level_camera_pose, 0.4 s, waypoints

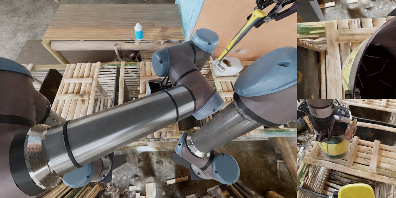R 397 263 440, -48 87 -14, -27 0 96, 38. L 146 530 268, -6 100 -6, -100 -5 5, 5. Camera 774, 1 91 41, 100 -1 0
R599566360452587486473500596038 L536633317494600494400495505005

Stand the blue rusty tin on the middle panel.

R599566360452586486473500596000 L537634317494600493400494505000
